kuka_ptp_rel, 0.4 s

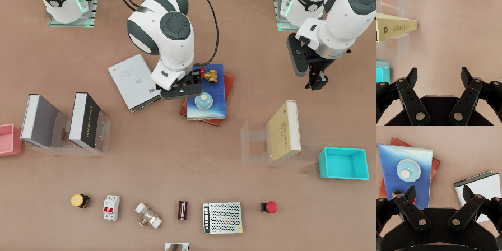R joints 33 34 19 -87 -11 118 46, 455 -2 180, -2 0 -100, 15 -99 0, 88. L joints -11 -13 -5 -140 2 125 63, 429 409 241, -2 4 -100, -99 -17 2, 78. Camera 868 37 1045, -31 -1 -95, -2 100 0

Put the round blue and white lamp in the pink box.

R: PTP_REL {A1 3.84, A2 6.65, A3 -0.22, A4 8.16, A5 -1.39, A6 -1.19, A7 2.23}
L: PTP_REL {A1 -1.44, A2 -0.71, A3 0.01, A4 -2.98, A5 -0.33, A6 2.84, A7 5.33}
L: GRIP(78.2)
